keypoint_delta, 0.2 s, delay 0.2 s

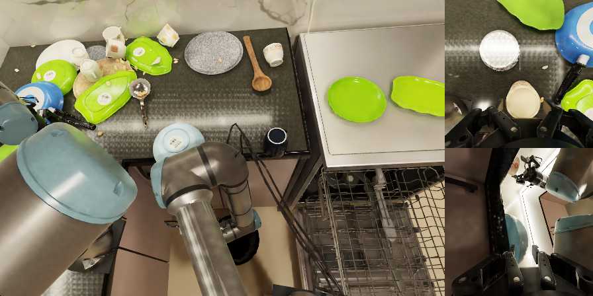R -159 796 306, -28 -58 77, 20 -81 -55, 41. L -534 697 365, 1 100 0, -3 0 100, 88. Camera 794, -6 89 45, 100 7 0

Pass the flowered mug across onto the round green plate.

R487481522511465479495532523 L501536500501500495501500504
